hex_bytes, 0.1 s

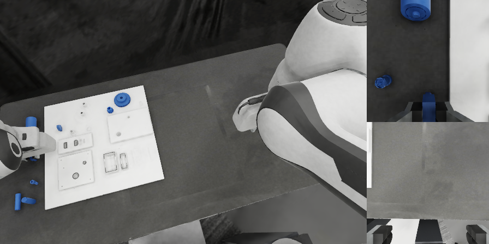R 198 474 228, 2 100 -3, 96 -1 29, 77. L -510 754 232, -1 100 -1, 97 1 26, 11. Camera 790, -1 90 43, 100 1 0

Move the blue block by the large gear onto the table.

800800800800800800012800800800800800800EC4
